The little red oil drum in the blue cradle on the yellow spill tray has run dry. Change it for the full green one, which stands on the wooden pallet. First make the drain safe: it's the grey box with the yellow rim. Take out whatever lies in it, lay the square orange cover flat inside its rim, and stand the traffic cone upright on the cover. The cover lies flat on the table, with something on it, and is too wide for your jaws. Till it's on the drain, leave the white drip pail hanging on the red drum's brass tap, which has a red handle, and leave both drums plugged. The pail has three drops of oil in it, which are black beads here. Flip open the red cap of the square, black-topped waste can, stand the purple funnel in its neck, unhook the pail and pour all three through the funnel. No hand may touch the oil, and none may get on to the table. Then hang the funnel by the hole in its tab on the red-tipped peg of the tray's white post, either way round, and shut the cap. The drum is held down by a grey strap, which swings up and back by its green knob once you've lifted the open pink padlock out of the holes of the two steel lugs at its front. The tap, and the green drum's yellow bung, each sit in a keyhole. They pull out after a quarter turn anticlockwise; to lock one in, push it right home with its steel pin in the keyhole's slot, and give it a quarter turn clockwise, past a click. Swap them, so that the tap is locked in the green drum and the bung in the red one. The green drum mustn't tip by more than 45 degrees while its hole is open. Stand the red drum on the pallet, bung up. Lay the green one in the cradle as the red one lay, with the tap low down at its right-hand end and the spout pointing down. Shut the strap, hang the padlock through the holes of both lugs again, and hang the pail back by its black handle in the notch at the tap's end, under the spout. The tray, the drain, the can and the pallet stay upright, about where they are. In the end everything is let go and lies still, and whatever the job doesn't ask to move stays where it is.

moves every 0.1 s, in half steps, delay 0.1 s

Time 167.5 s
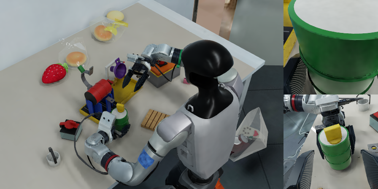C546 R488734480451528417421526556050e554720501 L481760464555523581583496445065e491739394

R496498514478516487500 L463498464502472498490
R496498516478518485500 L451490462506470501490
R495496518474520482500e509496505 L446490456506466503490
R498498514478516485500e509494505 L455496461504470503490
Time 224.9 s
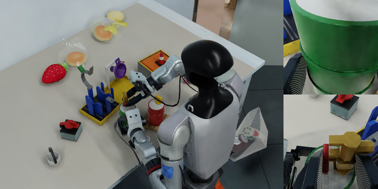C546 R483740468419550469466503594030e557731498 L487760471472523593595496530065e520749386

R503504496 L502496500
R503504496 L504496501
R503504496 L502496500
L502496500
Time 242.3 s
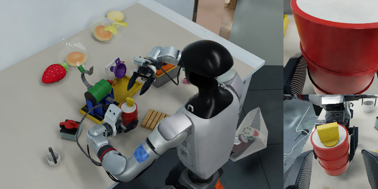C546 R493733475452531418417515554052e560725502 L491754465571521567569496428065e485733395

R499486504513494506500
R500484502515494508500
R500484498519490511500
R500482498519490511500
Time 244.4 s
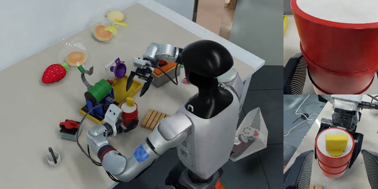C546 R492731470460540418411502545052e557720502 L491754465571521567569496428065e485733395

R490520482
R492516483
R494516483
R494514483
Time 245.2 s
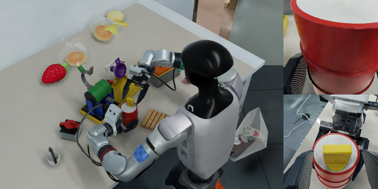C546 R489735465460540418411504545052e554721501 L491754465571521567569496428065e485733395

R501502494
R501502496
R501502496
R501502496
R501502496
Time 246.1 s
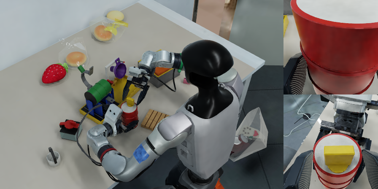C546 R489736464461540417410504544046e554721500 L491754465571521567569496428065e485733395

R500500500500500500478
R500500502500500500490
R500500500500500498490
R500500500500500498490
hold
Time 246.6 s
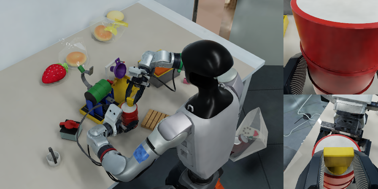C546 R489736464462541417410504544028e554721500 L491754465571521567569496428065e485733395

R500502500
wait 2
R500502500
R500504500
R500504502500516500490 L500500500500486500490
R500504502502532500490 L502500500500470500490
R500500500500542500490 L504496501502462500490
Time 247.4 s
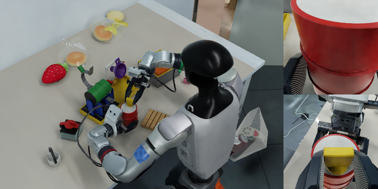C546 R489736464458541419412504548028e555722501 L491755465568521571573496432065e486733393

R499496504500546500490 L499490506504458501490
R499494506500546502490 L499490506504458501490
R499496506500546500490 L499492506502458500490
R499494506502546500490 L499492506502458502490
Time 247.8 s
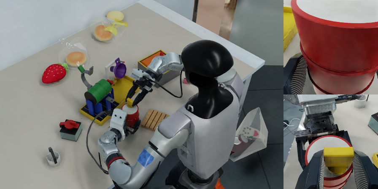C546 R489737464438541433428504569028e561726501 L492755465548521585588495452065e490731384

R499496506502548500490 L499492506502456502490
R501496506500546500490 L499492504501456504490
R501498506500546500490 L499494504501458504490
R503498507500546500490 L499494504501458504490
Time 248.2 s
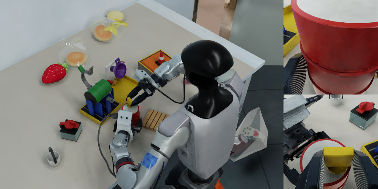C546 R488736465422542454451504587028e561732498 L492755465524522594597495476065e495730379

R503500508502546500490 L501496504501458504490
R505500507502528498490 L504496503501472504490
R507504507502512498490 L504498501502486502490
R506506499 L502502498
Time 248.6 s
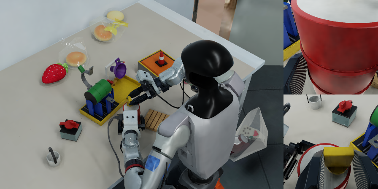C546 R487736466413541473471503596028e558737493 L492754466504522597600496497065e499731376

R504506499
R504506499
R504506499
R502504498
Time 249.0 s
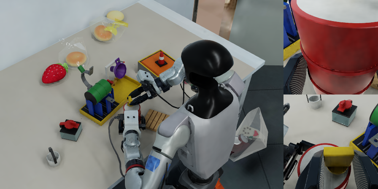C546 R488736466413541473472503596028e558738493 L492754466504522597600496497065e499731376

hold
hold
hold
R500502500500500498524
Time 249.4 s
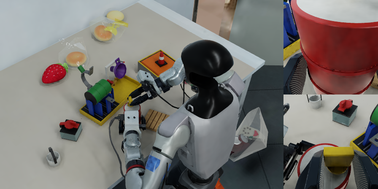C546 R488736465413541473471503596028e558738493 L492754466503522598600497497065e499732376

R500502500500500498524
R500500500500500500516 L508498501
L510496501502506500490
L508496501
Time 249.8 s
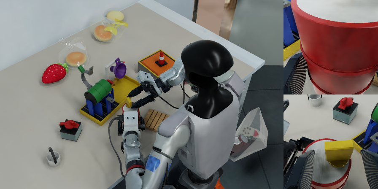C546 R488737465414543473471503596050e558738493 L491755466501523597600497500065e500732376

L506496501
L502496500
L502496500
hold
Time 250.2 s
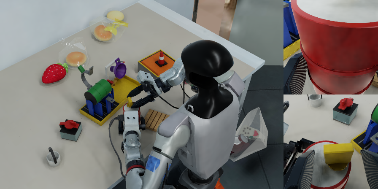C546 R488736465414542472471504596050e559738493 L492755466502522598600497499065e500732376

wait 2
R525486510
R550472517500502500500
R560468521
R563486525498504500500e566484534
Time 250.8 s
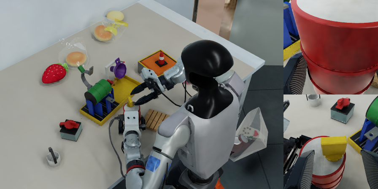C546 R493734468413542474472503596050e562737494 L492754466502522598600497498065e500732376

R565506536498508502500e593494526
R565514538497512504500
R560512533497510506500 L517502509498510500490
R558514547503514507500 L534506515498520500490
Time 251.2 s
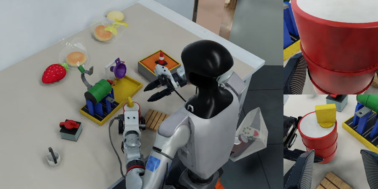C546 R505736473413543477477505597050e576737497 L492754466503522598600497498065e499732376

R559520553503516505500 L548510519498526498490
R541514540505512505500e578498479 L537514511498520498490
R540512546505514505500e581490473 L535516511496518497490
R546514545503512505500 L538514514496522497490
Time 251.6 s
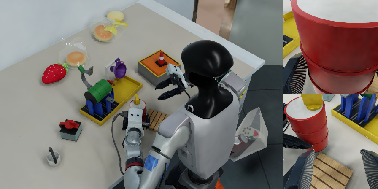C546 R515740481411542485485504599050e593739491 L498754469516521596599498484065e497733379

R555520553503516505500 L550512519496528497490
R538508544507512505500 L534514513496520497490
R538508544507512505500 L537516511496518497490
R548516545505512505500 L540516514496520497490
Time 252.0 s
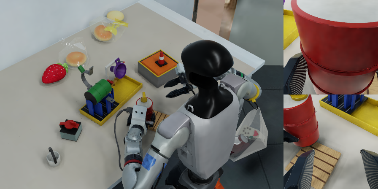C546 R523744487409541490491505600050e605738483 L504755472528521594596498472065e495735382

R563528556504516501500e568470437 L550514519498526498490
R542514547508512503500e544472460 L537514511496520497490
R542512545508512503500 L527516506494516497490
R550518546506514503500 L523514505496512499490
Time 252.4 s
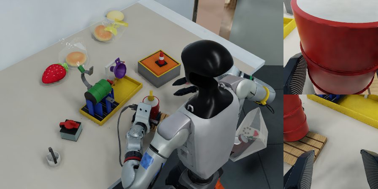C546 R531748494408540497499504600050e614734474 L511756474540521589592498460065e494738386

R565528554504516501500 L525512510498514500490
R545518541504512501500 L519510507498510498490
R546520541504512501500 L514514504496506497490
R552526544502512500500 L512516504496504497490
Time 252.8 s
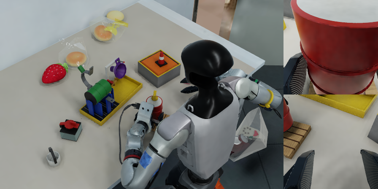C546 R540751501408538505506502600050e617733467 L514757475546521586589498454065e494739388

R565534556500516498500 L511516506498506498490
R548524541502512498500 L510512503
R546524545500512498500 L508516503
R547528551500514498500 L506518503
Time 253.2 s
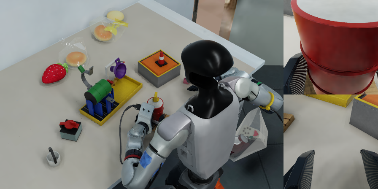C546 R548756509408537512513501599050e617734465 L515759476548522585588498452065e494740389

R551532562500516498500 L506524503
R542526547500514498500 L504518501
R534522541500510498500 L506510501
R531518537500510498500 L506506501
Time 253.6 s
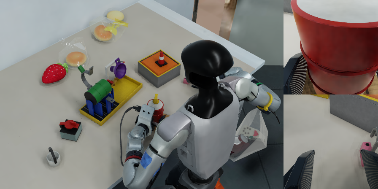C546 R554760518409537518520501598050e616736467 L515762476548521585587498452065e495741390

R529518537498508498500 L506506501
R524518528498508498500 L506506501
R521516523498506498500 L506506501
R517512519 L504506501
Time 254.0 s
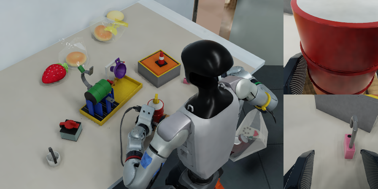C546 R557762523410537522524501597050e615737469 L515762476548521585587498452065e495741390

R516512516498504498500 L502506498
R516510514 L502506498
R516510514501504496500 L502504498
R516508514 L500504498
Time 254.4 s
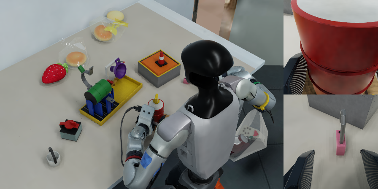C546 R558764526410536523525501597050e613738470 L516762476548521585587498451065e495741390

R515506510500504498500 L500504498
R511504506 L500504498
R510502501 L500504498
R508502501 L500504498
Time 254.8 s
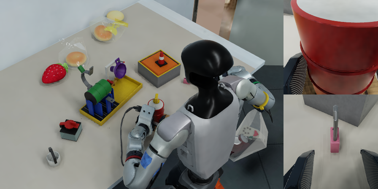C546 R559764527410537524527501596050e613738471 L516762476548521585587498451065e495741390

R508502501
R508502499
R506500499
R504498501
hold
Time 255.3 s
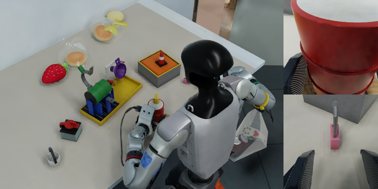C546 R560765527411537525527501596050e613738470 L516762476548520585587498452065e495741390

hold
hold
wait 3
R477520505498500500489 L500502500498500500519
R456538510498500500489 L500502500498500500519
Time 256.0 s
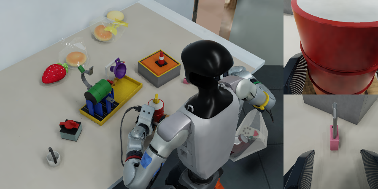C546 R559764528410537525527501596046e612738471 L516763476549522585587496451068e495741390

R444546510498500498493 L498496502502500500513
R446544508 L495486507508498503500
R467528503 L495488505506498503500
R484518498 L495492505
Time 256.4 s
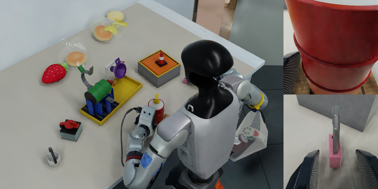C546 R551769530410537525527501596039e608741474 L516763475549522584587495451081e495741390

R497510495 L483484477
R497506495 L472482455503500505500
R497506495 L474478454
R497506495 L479470467506502501500
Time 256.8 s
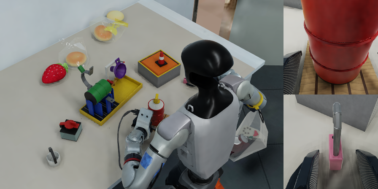C546 R550771530411537525528501596039e607742475 L513762471548524585587497451081e495738386

R496504497 L482472471
L484476473
L487478478
L486482482
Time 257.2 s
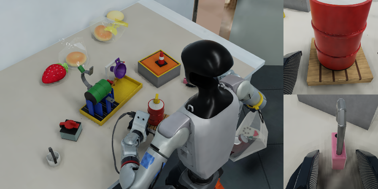C546 R550771530411538525527501596039e607742475 L510758465548523585587498451081e494732381

L490484486
L490488488
L492490487
L490490486
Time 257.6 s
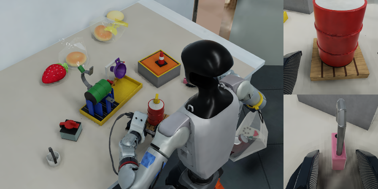C546 R550771530411538525527501596039e607742475 L508756463549522585587499451081e494730379

L492492487
L495492493
L496496497
hold
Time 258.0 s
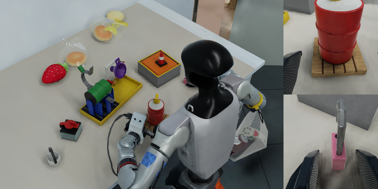C546 R550771530411538525527501596039e607742475 L507755461548522585587499451081e494728378

hold
hold
hold
R500500500500500500468
R500500500500500500468
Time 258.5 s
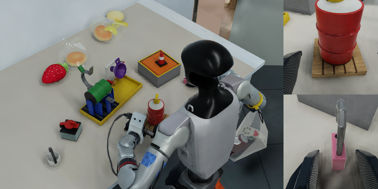C546 R550771530411538525527501596026e607742475 L507754461549521585587499451081e494728378

R500500500500500500481
R500500500500500500495
R500500500500500500495
R500500500500500500495
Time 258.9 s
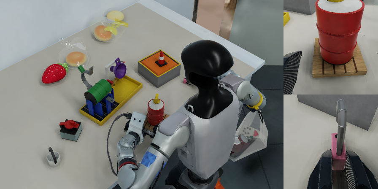C546 R550771530411538525527501596013e607742475 L507755461548522585587499451081e494728378

hold
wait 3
R491470493500496500490 L465476515500492500460
R480442485500494500490 L431452530500484500460
R458440470500488502490 L418442536498482500460
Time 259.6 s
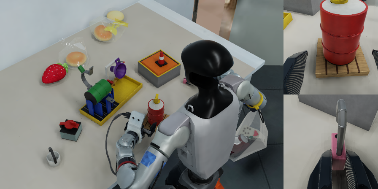C546 R549768528411539523525502597013e608742475 L502751463546522586588499453049e492726379

R441454461502484502490 L424446535498482500460
R434476454500482502490 L429454532498482500463
R431482449500478500490 L431456530498482500479
R429484449500476500490 L431456528498484500500
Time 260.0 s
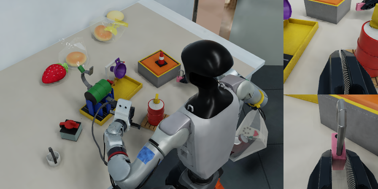C546 R540763523409538516518501598013e608740476 L492744468538523589592499461001e487722382

R429486447500474500490 L431456528498484500500
R449492462500480500490 L448468521500488500500
R451490464500478498490 L446468520500488500500
R443488461500474498490 L438462523500486502500
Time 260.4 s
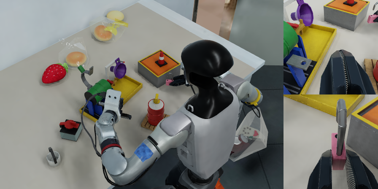C546 R528760515407537503504502600013e604741480 L482737473532523592595498468000e484720386

R432484454500468498490 L429452528498484502500
R432488452500468498490 L427456526496482499500
R434488454500468498490 L427458528496482499500
R434492454498468498490 L425460527496482499500
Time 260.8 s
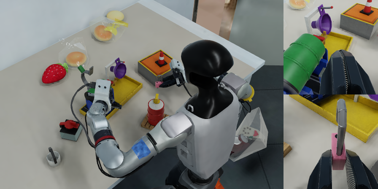C546 R515756508408537485484500599013e595741487 L470728478523524594597500477000e480717392

R434492454498468498490 L427460528496484499500
R434492454498468498490 L427460526496482499500
R439492459500470498490 L430466522496484499500
R458496472500478498490 L447478514496488499500
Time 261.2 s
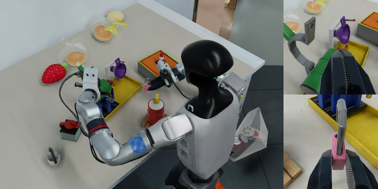C546 R504754501412537470468501595013e586741492 L460721483516525596599499484000e477715399

R467498477500482498490 L454484511496488499500
R469492479500484500490 L460480512498490502500
R467488479502484500490 L463476515500490502500
R472490482502486500490 L468480511500492502500
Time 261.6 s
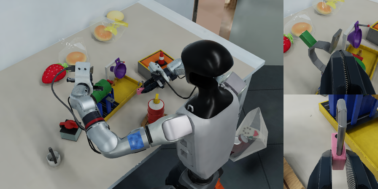C546 R498754497416538460458502591013e579740495 L453718486511526596599498489000e475713404

R476490484502488502490 L473482508500494502500
R478490487500490502490 L477484507
R479488489502492502490 L481484507500496502500
R481488491502492502490 L483484508
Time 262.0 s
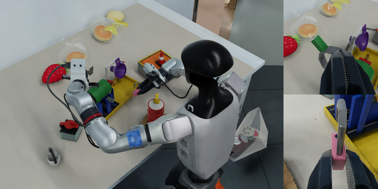C546 R494754494420538455452503588013e574739496 L449716487508527596600498492000e474712407

R483488491502492502490 L483482508500494502500
R483486491501492504490 L483484508
R487488492501494504490 L489486506
R491488495 L493488505
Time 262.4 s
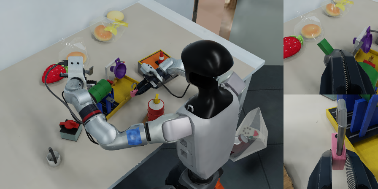C546 R493753493421538452449503586013e572739496 L447714488506527596600498494000e474711409

R492488497 L497490504
R494486497 L499488504
R494486497 L499488504
R496490497 L499486504
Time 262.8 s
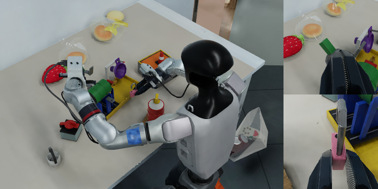C546 R492753493421538452449502586013e571738496 L446714488506528596600498494000e474711410

R496492497 L498490502
R498494500 L498494500
hold
hold
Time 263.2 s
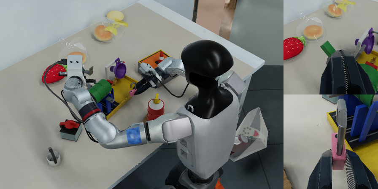C546 R492752493421537451448501585013e571738496 L446713488505527596600499495000e474711411

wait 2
L504512527
L506526553
L501528549
L497530536
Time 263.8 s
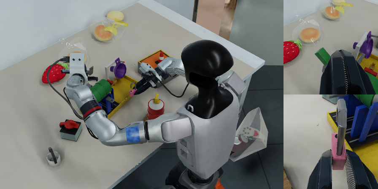C546 R492752493421537451448501585013e571738496 L448715494507526596600498493000e474712414

L496524528499498504500
L502518525
L502510512
L503506505
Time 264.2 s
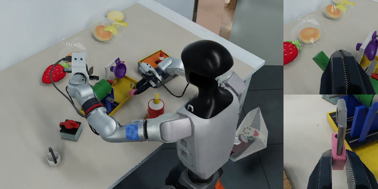C546 R492752493421537451448501585013e571738496 L448719499506526596600499494000e475713418

L506504503
L519508493
L529510482
L547510467
